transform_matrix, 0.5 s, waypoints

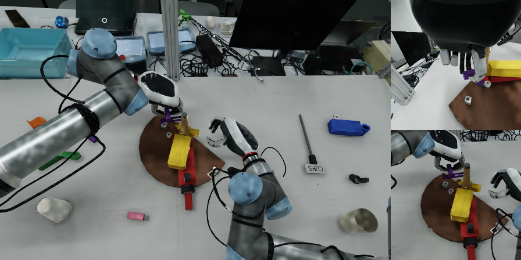R 588 -145 127, 27 88 -39, 96 -28 4, 34, tips -29 111 191, -30 160 192, -52 159 185, -19 106 114, -62 116 85. L 678 16 133, -49 -8 -87, -19 98 2, 17, tips -65 -110 173, -62 -149 175, -84 -159 173, -37 -102 119, -79 -117 77. Camera 186 -29 844, 50 -7 -86, -6 -100 5
right matrix: 0.078 0.958 0.274 0.588 0.385 -0.283 0.878 -0.145 0.920 0.037 -0.391 0.127; gripper: 0.034; thumb: -0.029 0.111 0.191; index: -0.030 0.160 0.192; middle: -0.052 0.159 0.185; ring: -0.019 0.106 0.114; little: -0.062 0.116 0.085
left matrix: -0.850 -0.193 -0.490 0.678 -0.176 0.981 -0.082 0.016 0.496 0.016 -0.868 0.133; gripper: 0.017; thumb: -0.065 -0.110 0.173; index: -0.062 -0.149 0.175; middle: -0.084 -0.159 0.173; ring: -0.037 -0.102 0.119; little: -0.079 -0.117 0.077

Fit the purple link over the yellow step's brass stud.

right matrix: 0.078 0.958 0.275 0.588 0.386 -0.283 0.878 -0.145 0.919 0.037 -0.392 0.127; gripper: 0.040; thumb: -0.029 0.111 0.190; index: -0.030 0.159 0.192; ring: -0.018 0.106 0.114
left matrix: -0.851 -0.192 -0.488 0.678 -0.175 0.981 -0.081 0.016 0.495 0.017 -0.869 0.127; gripper: 0.000
